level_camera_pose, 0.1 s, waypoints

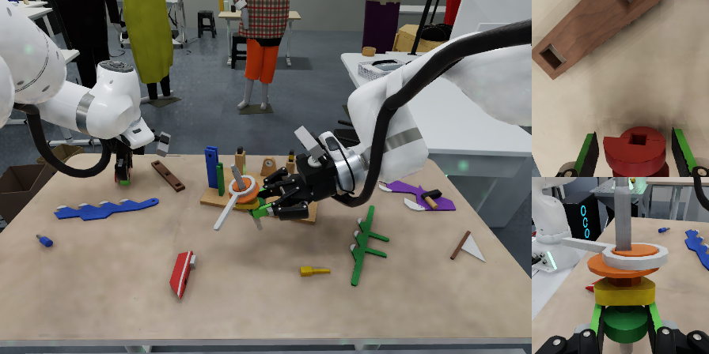R -11 410 443, -93 24 -27, -28 -2 96, 40. L -403 537 707, -22 97 13, 17 17 -97, 69. Camera 557, 1 61 80, 100 -2 0
R497603361407524473472498596040 L399634427478597513517517403069

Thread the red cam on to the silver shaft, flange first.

R497603361407524473472498596000 L400635427479597513516517403015
